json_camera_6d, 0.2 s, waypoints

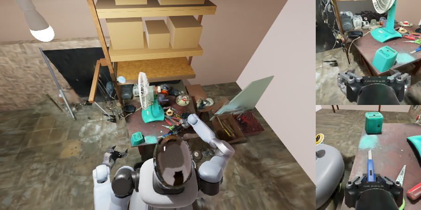R 107 293 1310, -70 56 44, -25 -77 59, 22. L -300 353 1109, 19 -25 95, 97 21 -14, 103. Camera 1216, 2 -62 -78
{"right": {"position": [0.107, 0.293, 1.310], "rotation": [-0.668, -0.308, -0.677, -0.246, -0.767, 0.592], "gripper": 0.022}, "left": {"position": [-0.300, 0.353, 1.109], "rotation": [0.162, -0.945, -0.285, 0.968, 0.208, -0.138], "gripper": 0.103}}

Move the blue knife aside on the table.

{"right": {"position": [0.105, 0.290, 1.305], "rotation": [-0.671, -0.308, -0.675, -0.252, -0.761, 0.598], "gripper": 0.000}, "left": {"position": [-0.300, 0.353, 1.109], "rotation": [0.162, -0.945, -0.285, 0.968, 0.208, -0.138], "gripper": 0.103}}
